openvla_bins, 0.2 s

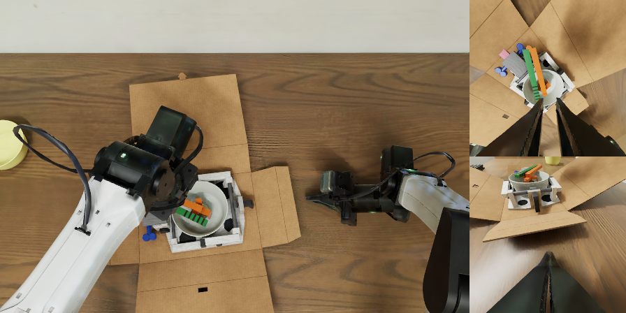R 170 92 814, -85 7 52, 14 -93 35, 0. L -107 60 692, 6 16 98, 53 -84 11, 20. Camera 818, 0 -37 -93

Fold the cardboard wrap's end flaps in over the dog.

128 128 127 129 128 129 0 117 129 122 142 131 151 53
